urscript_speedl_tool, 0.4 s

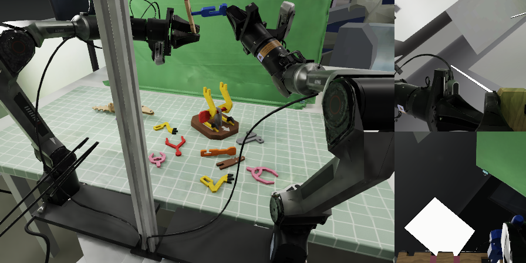R 86 83 666, -52 -48 71, 14 77 62, 7. L -7 145 727, 99 10 5, 2 -61 79, 24. Camera 531, 0 54 84, 100 0 0

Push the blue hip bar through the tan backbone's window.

speedl(in_tool([0.001, 0.000, 0.001, 0.00, 0.00, 0.00]), a=5) # right
rq_move(255) # right
speedl(in_tool([0.003, 0.002, -0.001, 0.00, 0.01, 0.00]), a=5) # left
rq_move(255) # left
